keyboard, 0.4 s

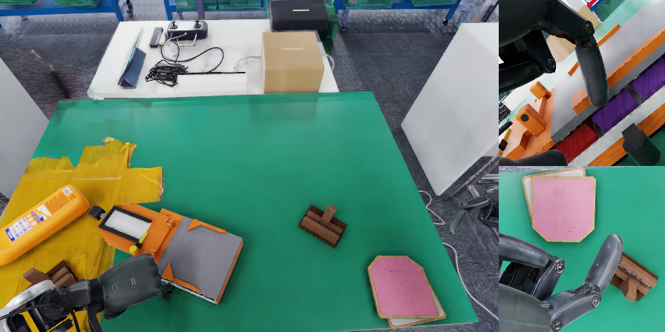R 317 380 145, -52 70 -48, -33 35 88, 62, tips 91 120 71, 58 149 148, 33 95 74, 11 104 76, -11 113 68. L -202 672 155, 13 93 34, -98 17 -9, 34, tips 49 -125 92, 3 -138 150, -10 -96 73, -31 -98 75, -50 -97 68. Camera 734, 1 81 59, 100 -1 0

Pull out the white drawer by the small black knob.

R> x1 L> f7 x2
